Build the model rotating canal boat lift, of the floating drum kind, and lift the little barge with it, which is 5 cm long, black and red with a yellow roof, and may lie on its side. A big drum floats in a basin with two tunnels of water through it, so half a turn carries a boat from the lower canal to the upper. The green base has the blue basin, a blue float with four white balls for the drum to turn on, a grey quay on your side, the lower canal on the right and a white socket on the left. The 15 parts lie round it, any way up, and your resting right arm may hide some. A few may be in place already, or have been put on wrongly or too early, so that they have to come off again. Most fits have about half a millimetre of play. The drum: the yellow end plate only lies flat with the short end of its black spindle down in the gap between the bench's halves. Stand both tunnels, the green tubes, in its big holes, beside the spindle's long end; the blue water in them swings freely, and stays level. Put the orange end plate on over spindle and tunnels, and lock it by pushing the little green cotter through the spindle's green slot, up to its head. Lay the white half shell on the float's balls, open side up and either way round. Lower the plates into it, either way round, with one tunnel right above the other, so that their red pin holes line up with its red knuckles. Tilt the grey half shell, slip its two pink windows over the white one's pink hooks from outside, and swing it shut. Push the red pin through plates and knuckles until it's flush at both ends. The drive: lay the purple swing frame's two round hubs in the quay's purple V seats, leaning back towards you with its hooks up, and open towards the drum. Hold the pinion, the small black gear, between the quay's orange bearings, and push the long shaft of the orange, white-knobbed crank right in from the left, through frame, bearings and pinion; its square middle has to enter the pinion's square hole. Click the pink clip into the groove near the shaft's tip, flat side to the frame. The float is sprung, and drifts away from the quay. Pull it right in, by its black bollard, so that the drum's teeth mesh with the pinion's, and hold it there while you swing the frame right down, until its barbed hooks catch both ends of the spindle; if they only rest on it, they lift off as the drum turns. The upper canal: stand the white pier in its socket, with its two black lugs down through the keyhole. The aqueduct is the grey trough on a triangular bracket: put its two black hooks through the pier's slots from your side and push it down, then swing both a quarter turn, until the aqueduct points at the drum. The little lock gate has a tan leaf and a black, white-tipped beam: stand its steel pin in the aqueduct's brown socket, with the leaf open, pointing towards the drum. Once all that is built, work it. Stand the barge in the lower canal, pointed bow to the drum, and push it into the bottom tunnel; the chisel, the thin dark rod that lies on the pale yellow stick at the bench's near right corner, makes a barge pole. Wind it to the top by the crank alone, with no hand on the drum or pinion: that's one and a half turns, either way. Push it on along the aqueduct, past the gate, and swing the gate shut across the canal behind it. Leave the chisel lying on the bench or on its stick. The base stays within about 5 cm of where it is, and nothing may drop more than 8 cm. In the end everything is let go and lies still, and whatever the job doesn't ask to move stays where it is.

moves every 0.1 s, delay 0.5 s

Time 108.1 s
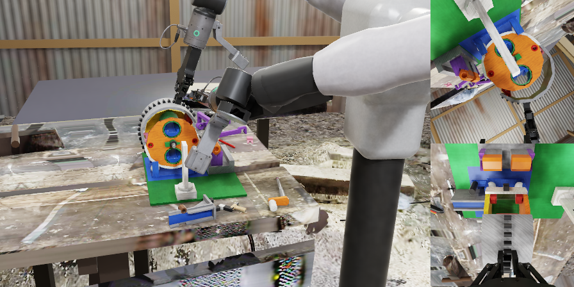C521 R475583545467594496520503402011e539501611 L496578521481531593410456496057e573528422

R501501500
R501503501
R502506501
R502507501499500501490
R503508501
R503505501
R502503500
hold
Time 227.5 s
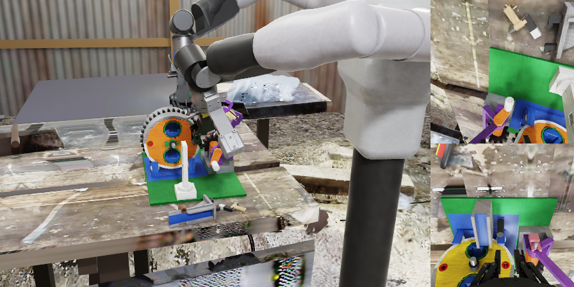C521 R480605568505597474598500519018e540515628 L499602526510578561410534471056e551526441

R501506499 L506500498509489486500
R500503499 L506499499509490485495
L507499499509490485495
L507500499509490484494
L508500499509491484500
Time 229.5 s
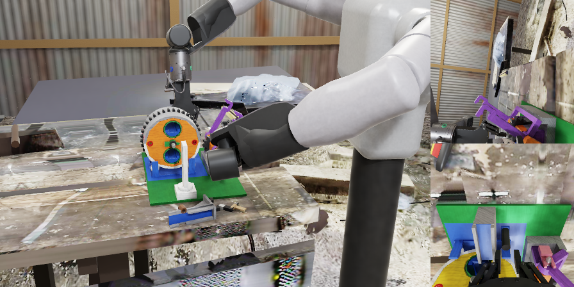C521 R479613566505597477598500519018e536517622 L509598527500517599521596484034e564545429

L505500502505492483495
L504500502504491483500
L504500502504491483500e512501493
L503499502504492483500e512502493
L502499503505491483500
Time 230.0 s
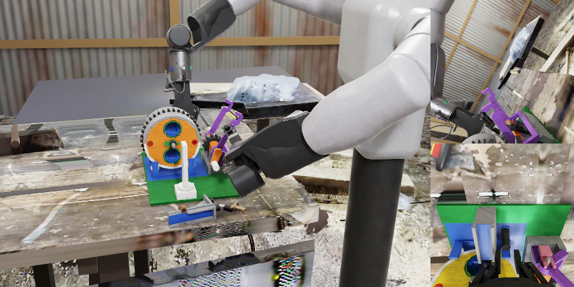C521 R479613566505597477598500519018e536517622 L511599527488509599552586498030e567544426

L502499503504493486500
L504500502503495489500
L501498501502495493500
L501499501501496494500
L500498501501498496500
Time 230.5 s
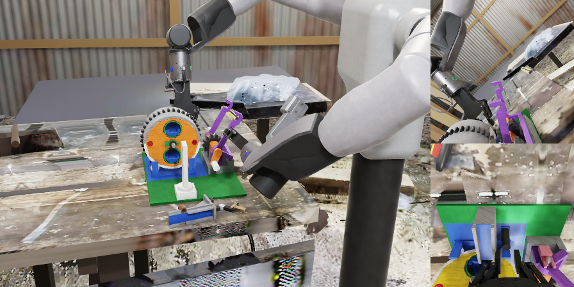C521 R479613566505597477598500519018e536517622 L511599528475508596574565514027e571543424

L500498501501499497500
Le504503498
Le505504498
hold
hold
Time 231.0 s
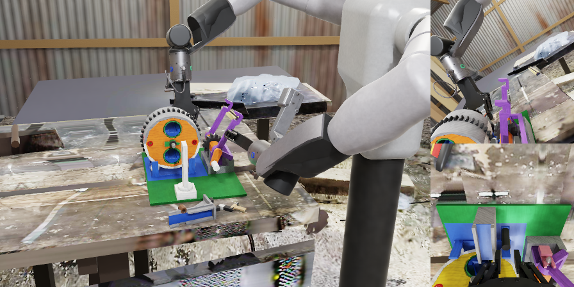C521 R479613566505597477598500519018e536517622 L511599529467509594582552524027e573543422

hold
hold
R500504500 L499500506
R501507499 L497500511
R501506499 L498500511
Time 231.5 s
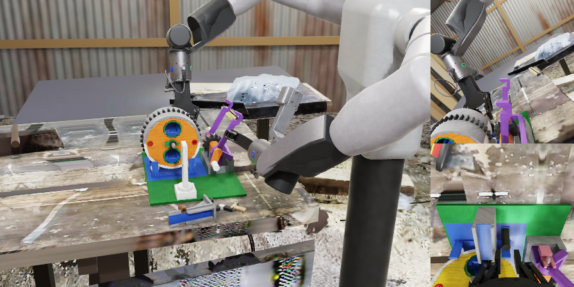C521 R479613566505597477598500519018e536517622 L511599529467509594583550524027e574544422

R501507498 L498500511
R501508498 L496501513
R501507498 L496500511
R500506499 L496500511
R500508498 L495501512
R500507499 L497500510
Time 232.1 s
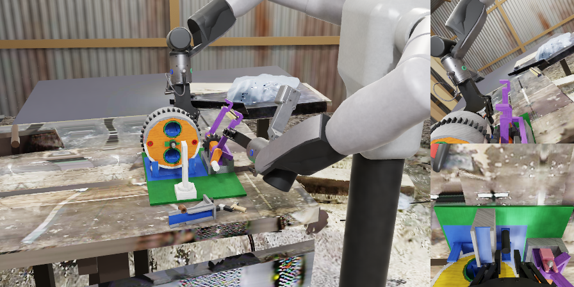C521 R479615565505597477598500519018e536518621 L511599532467509594583550524027e572544423

R500504499 L497500504501500499489e499505501
L497499501502499497489e501504500
R500500500500500501494 L498499500501499497493
R501500501500500501494
R502500501500500500484
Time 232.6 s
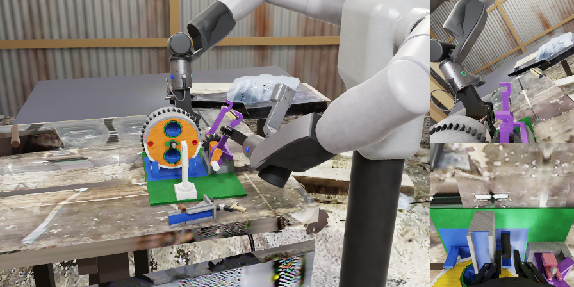C521 R479618564505597477598499519017e535519621 L509600538467509594583550524027e568546426

R502500501500500500486
R501500501500500500486
R501499501500500500486
hold
R503500501 L496499499503499493500
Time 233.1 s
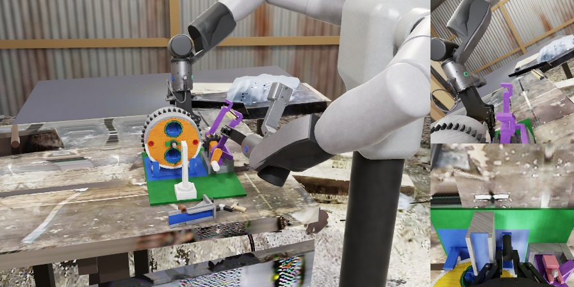C521 R479619564504597477598500519014e535520621 L508600539467509594585547526017e568546426

R506500502 L492497498506499485500
R508499502 L490496498506499482500
R509499503 L489496499506499483500
R506499502 L490497499506499483500e500504500
R503500501 L490499498506499483500e502506500
L488499497507498482500
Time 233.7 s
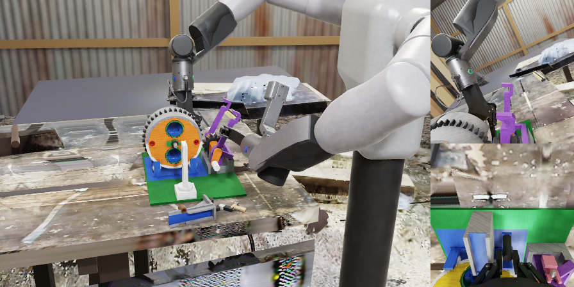C521 R480619564504597477598500519014e535519622 L507599538466509594588539528017e568546426

L488501497506498482500
L489501499506498483500
L490501499506498483500
L490503499507499482500
L489504499507499482500
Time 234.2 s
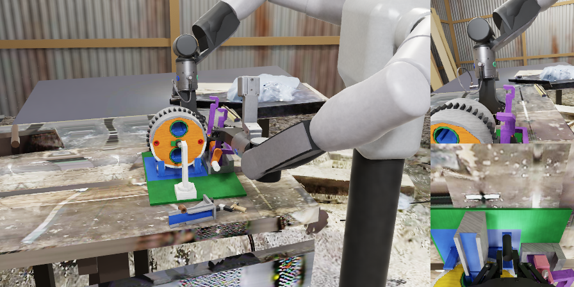C521 R482619565504597477598501519014e536519624 L502597537467509594594505533017e567546426

L489506499506498482500e500510502
L491505499506498483500e501511502
L494503499504499490500
L494504499503499491500
L494504500504499488500
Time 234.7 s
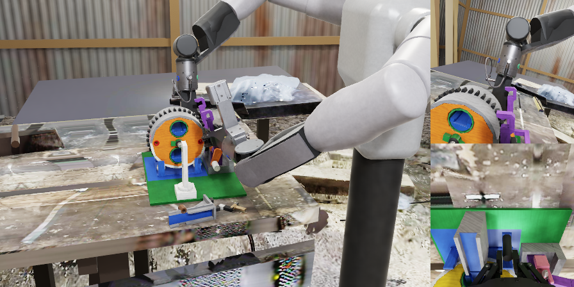C521 R482619565504597477598501519014e537519624 L496598536467509594589469534017e566547427

L495505500504499489500
L495505500504499490500
L495505501504499490500
L495505501503499490500
L496504501503500492500
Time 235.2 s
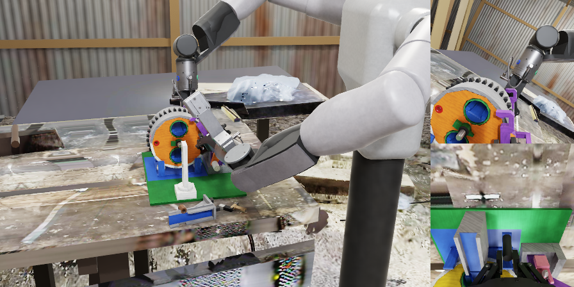C521 R482619565504597477598501519014e537519624 L492600535467509594577446533017e566550428

L497503500503500493500
L497505500502499493500e501507501
L497505500502499492500e502508501
L497504500503499492500
L496504499503499493500
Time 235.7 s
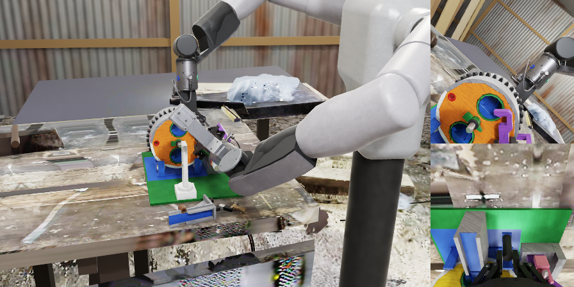C521 R482619565504597477598501519014e537519624 L490602535467509594565430530017e565551429

L497505501503500493500
L497505501503499493500
L498505501503499493500
L498505500502500492500
L498505500502500493500
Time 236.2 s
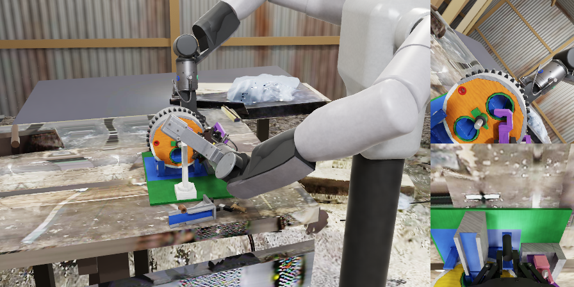C521 R482619565504597477598501519014e537519624 L488604534467509594554421527017e565554430

L498502501501499496500
hold
hold
hold
hold
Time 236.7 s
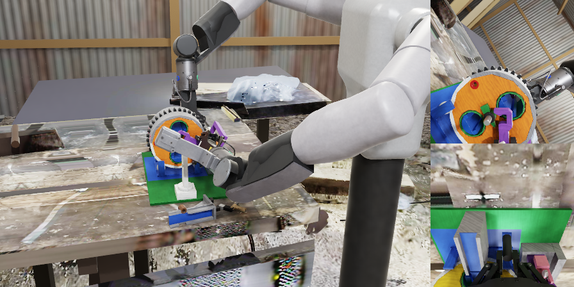C521 R482619565504597477598501519014e537519624 L487606534467509594543413524017e564555431

L500502500502500497500
L499504500503500494500
L498505500502500494500
L498504501502499494500
L498504500502499493500
L499504500502500494500
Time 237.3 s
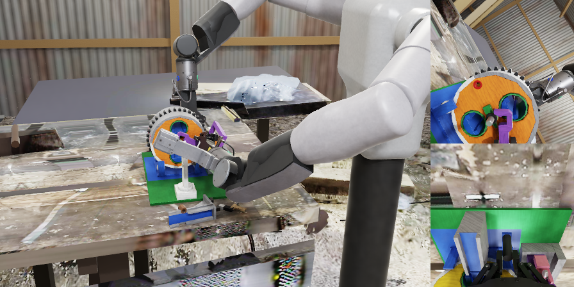C521 R482619565504597477598501519014e537519624 L487606534467509594540411523017e564555431

L498504500502499494500e503509501
L498505500503499493500e504511501
L499504499503499494500
L498503499501499497500
hold
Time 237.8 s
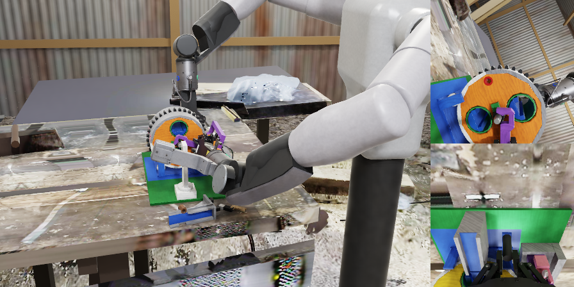C521 R482619565504597477598501519014e537519624 L487608534467509594529406519017e563556432

hold
hold
hold
R501499501501500499514
R501499501501500499505
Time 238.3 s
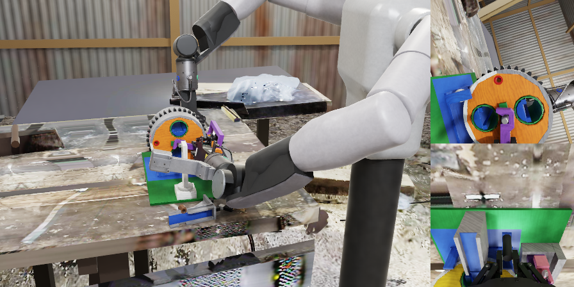C521 R482619565504597477598501519014e537519624 L486610534467509594521404516017e564559433

hold
hold
hold
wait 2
R498500500
R497500499
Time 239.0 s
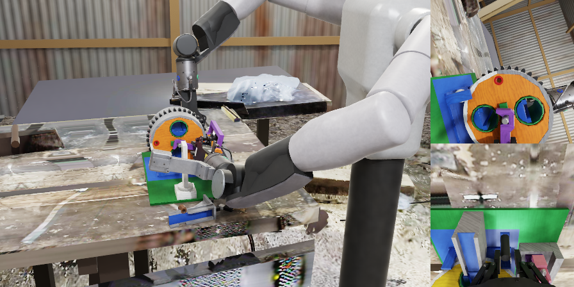C521 R483619565505597478598499519019e536518623 L486610534467509594521404516017e564559433

R498487502
R499474505
R497465507 L504498489499501502512
R496465507 L508497479499501503512e517500488
R497457502498500503500 L509496472499500502509e521500485
R498449496497500504500 L509496472
R499447483497501504500 L511494476493501507500
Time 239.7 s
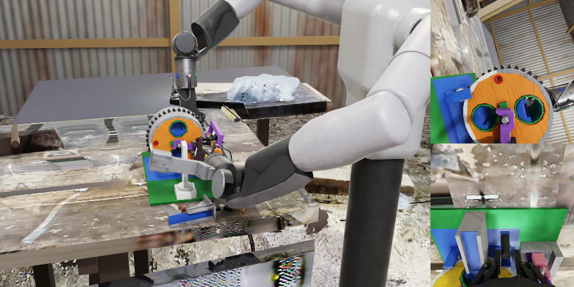C521 R482616566505597478598499519019e537517623 L486610534467509594521404516017e565559432

R500450473497501504500 L513492480486503515500
R504460461497500504500 L513487482484505518500
R505468454497500504500 L513488481483506517500
R505481458497499503500 L511487480483507517500
R504490465498499503500 L510486480484508517500
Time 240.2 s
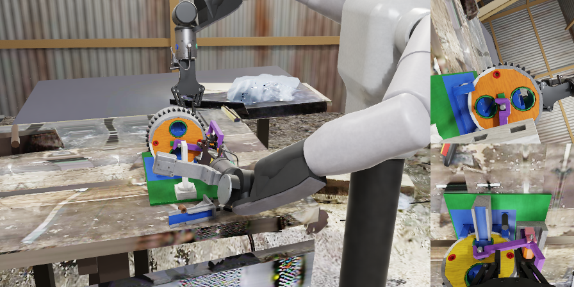C521 R482596567503597476598502518019e542508626 L490609524468511594525405519028e571557427

R504496472 L510487480485509516500
R505497473498500502500 L511488480485510515500e517489492
R503498474 L509488480485512515500e514491494
R504500474498500501500e497496485 L507487481486513515500
R503501477e497496486 L505488481486514514500
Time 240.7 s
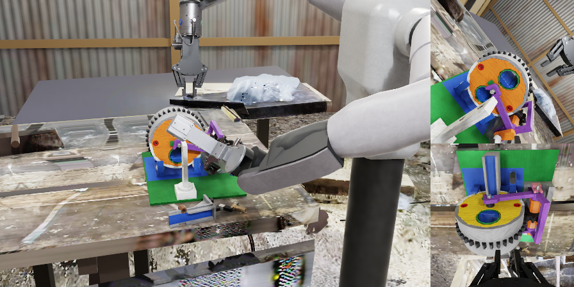C521 R483580549497596472598508517019e542502621 L497605515473530591554426540028e579549420

R501500482500499502500 L505488481487515514500
R501499485 L502489481487515514500
R502500487499500501500 L501491481488516513500
R501500492 L501492483488517512500
R501500494 L500493484488518512500
